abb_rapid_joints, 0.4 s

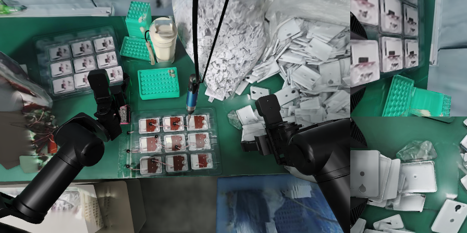R joints -96 -54 100 -71 -94 73 -2, 520 -406 26, 17 1 -99, 27 -96 4, 75. L joints -63 4 -61 -44 72 17 45, 752 77 21, 84 13 -53, 15 -99 0, 72. Camera 413 -138 755, 25 0 -97, 0 -100 0
T_ROB_R: MoveAbsJ [-95.7,-53.9,99.7,-71.4,-94.3,73.0,-1.7], vmax, fine, tool0;
T_ROB_R: g_MoveTo 75.2;
T_ROB_L: MoveAbsJ [-62.9,4.1,-61.2,-43.9,71.9,17.1,45.1], vmax, fine, tool0;
T_ROB_L: g_MoveTo 72.5;

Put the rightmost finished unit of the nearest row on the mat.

T_ROB_R: MoveAbsJ [-95.8,-53.6,99.9,-70.8,-93.5,73.2,-0.4], vmax, fine, tool0;
T_ROB_R: g_MoveTo 78.0;
T_ROB_L: g_MoveTo 67.8;
